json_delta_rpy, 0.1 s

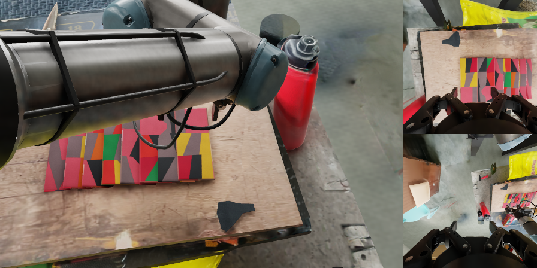R 375 -368 415, 49 0 -87, 1 100 1, 87. L 559 24 67, -1 10 -99, -7 99 10, 88. Camera 1 5 716, 63 -1 -78, -1 -100 0

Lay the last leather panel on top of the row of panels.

{"left": {"position": {"x": -2.1, "y": 6.8, "z": 12.9}, "rotation": {"roll": -0.9, "pitch": 0.0, "yaw": 0.0}}}
